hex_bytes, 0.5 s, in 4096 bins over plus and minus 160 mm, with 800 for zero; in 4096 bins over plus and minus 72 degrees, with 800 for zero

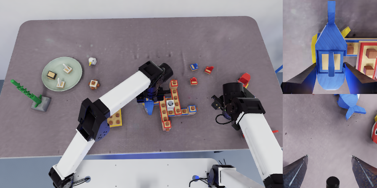R 360 755 247, 30 93 23, 62 -1 -78, 64. L 42 804 323, 0 100 0, 99 0 11, 40. Camera 866, 1 91 41, 100 -1 0

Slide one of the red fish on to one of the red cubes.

9C9D2D9C96E380CAC645B7FF7FF8007FD802800FFF
